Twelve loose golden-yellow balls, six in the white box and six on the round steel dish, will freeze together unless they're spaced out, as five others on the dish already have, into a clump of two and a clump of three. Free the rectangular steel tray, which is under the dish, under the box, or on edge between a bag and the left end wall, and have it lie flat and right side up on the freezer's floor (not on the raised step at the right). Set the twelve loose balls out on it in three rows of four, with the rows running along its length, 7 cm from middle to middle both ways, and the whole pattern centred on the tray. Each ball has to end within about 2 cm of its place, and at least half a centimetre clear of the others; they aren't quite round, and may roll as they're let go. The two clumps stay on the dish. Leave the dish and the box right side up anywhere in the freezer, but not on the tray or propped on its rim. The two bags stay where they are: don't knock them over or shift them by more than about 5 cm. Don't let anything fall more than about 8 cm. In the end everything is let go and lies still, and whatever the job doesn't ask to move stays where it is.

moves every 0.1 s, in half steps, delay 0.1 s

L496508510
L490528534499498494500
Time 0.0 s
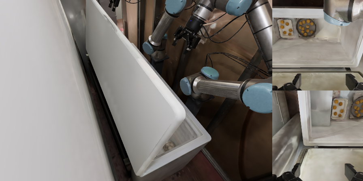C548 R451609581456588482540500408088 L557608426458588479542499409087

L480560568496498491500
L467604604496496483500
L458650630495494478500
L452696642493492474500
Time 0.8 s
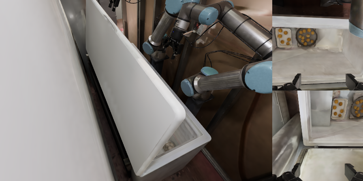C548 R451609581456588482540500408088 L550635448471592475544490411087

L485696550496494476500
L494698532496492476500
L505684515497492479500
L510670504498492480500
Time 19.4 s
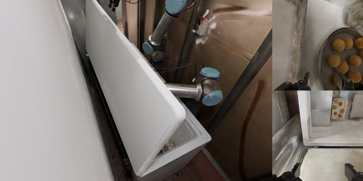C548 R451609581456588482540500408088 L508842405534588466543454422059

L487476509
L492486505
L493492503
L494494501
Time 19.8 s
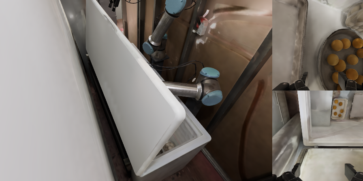C548 R451609581456588482540500408088 L507839407534588466543453422063

L496496502
L497498501
hold
hold
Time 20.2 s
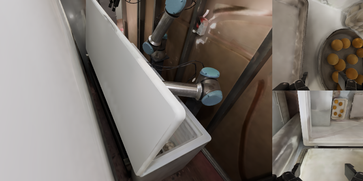C548 R451609581456588482540500408088 L506838407534588466543454422063

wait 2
L504504493502498501500
L514514471507492504500
L532528439514484511500
L551542405521476518500
L576554373529468526500
L595558352531462534500
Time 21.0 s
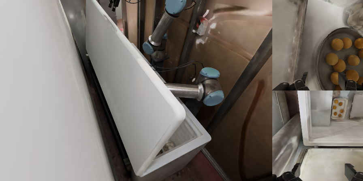C548 R451609581456588482540500408088 L509840401532591472549460423063

L608554341534458540500
L620546342530458545500
L624534351528458546500
L620522368521464545500
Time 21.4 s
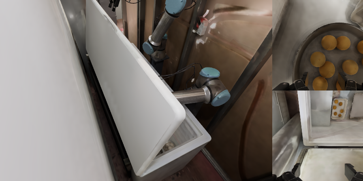C548 R451609581456588482540500408088 L520847382520597490567479428063

L607512392516470539500
L584506421509478530500
L558504449506486520500
L536502473504492512500
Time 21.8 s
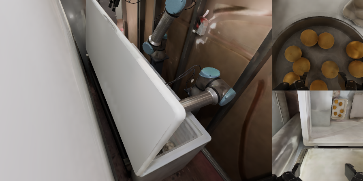C548 R451609581456588482540500408088 L532848368504600499578496437063

L522502488501496506500
L515502495
L510504499
L509504501
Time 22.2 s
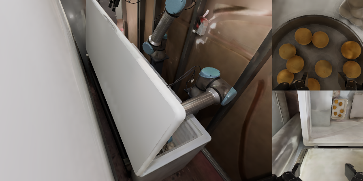C548 R451609581456588482540500408088 L535848366500600500579500439063

L506504502
L504502500
hold
hold
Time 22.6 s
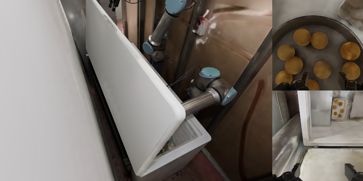C548 R451609581456588482540500408088 L536849366500600500579500439063

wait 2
L500512500
L500524500
L498536499
L498542499
L498546499
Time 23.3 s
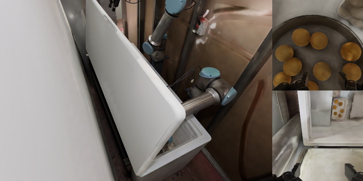C548 R451609581456588482540500408088 L536851366500600500579500439063

L500548500
L501548498
L501546498
L501542498
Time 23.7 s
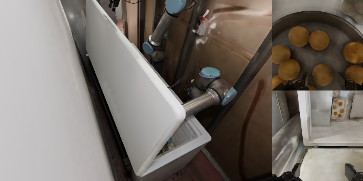C548 R451609581456588482540500408088 L536857366500600500579500439063

L498536499
L498526499
L498516499
L498508499500500500460
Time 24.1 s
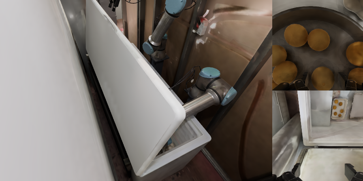C548 R451609581456588482540500408088 L536861366500600500579500439063

L500502500500500500460
L500498500500500500460
L500496500
L500494500500500500460
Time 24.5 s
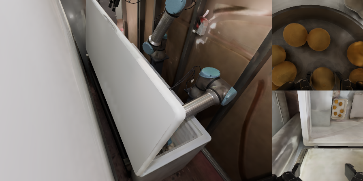C548 R451609581456588482540500408088 L536862366500600500579500439047

L500492500500500500460
L498470499500500500460
L497448498502500501460
L494412498
